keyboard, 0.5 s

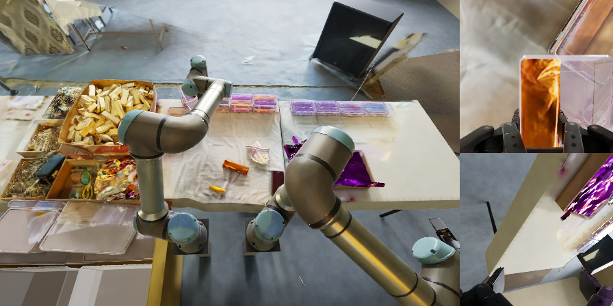R 742 737 129, 46 62 63, -52 -39 76, 87. L -140 901 850, 0 100 1, -56 -1 83, 44. Camera 1050, 1 86 51, 100 -1 0

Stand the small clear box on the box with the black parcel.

L> d33 r14 w97 q8 x40
